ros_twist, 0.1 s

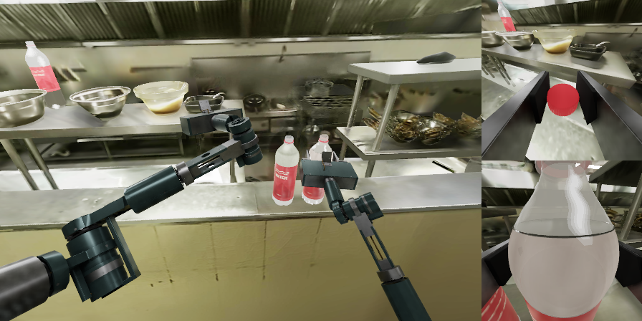R 782 -277 195, 99 -13 1, -13 -99 0, 78. L 780 126 334, 85 45 -27, 46 -89 0, 29. Base. Head 0 31. Camera 98 0 592, 86 0 -52, -1 -100 -1

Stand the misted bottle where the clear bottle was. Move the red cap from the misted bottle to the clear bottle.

right_twist: {linear: {x: -0.001, y: -0.007, z: 0.032}, angular: {x: 0.00, y: 0.00, z: 0.00}}
right_gripper: {position: 0.063}
left_twist: {linear: {x: 0.000, y: 0.000, z: 0.000}, angular: {x: 0.00, y: 0.00, z: 0.00}}
left_gripper: {position: 0.018}
cmd_vel: {linear: {x: 0.000, y: 0.000}, angular: {z: 0.00}}
head: {pan: 0.00, tilt: 0.00}
